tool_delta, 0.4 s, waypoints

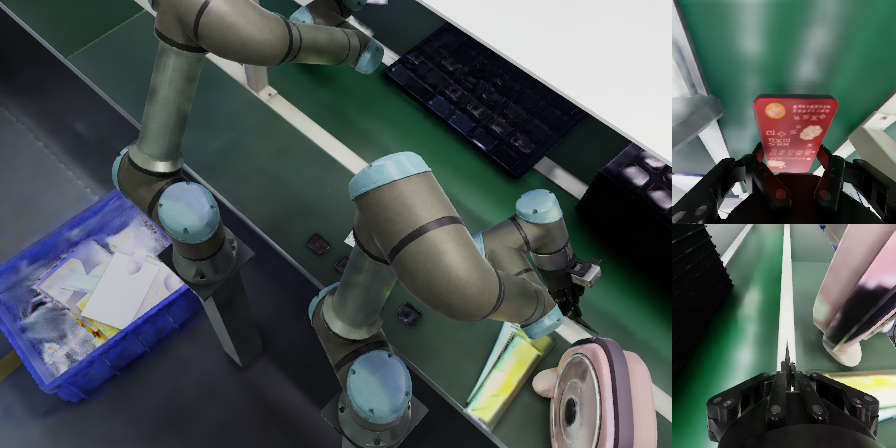R 499 1343 492, 42 83 -38, -67 -1 -74, 9. L -108 1368 1278, -48 82 31, -55 -1 -84, 83. Camera 1418, 0 89 46, 100 0 0

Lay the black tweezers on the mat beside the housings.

R501500499500500500491 L467489557499500498478
